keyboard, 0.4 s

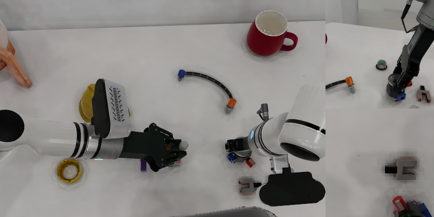R 171 714 251, -2 96 27, -100 0 -8, 43. L 30 665 228, 81 57 12, 19 -7 -98, 16. Camera 775, 0 90 43, 100 0 0

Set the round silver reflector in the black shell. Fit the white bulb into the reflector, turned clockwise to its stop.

R> s1 x11 L> x15
